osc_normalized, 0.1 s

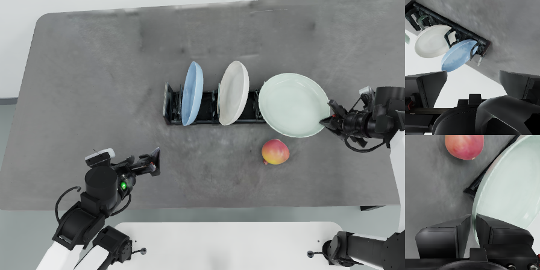R 329 -263 143, 40 49 -77, 45 63 63, 5. L 228 210 184, 78 -30 -55, -4 86 -52, 87. Camera -1 0 916, 36 8 -93, 2 -100 -7

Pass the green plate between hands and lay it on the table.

[-0.125, 0.037, 0.011, -0.018, -0.011, 0.053, 1.00, -0.005, -0.031, 0.003, -0.015, 0.064, -0.023, -0.98]
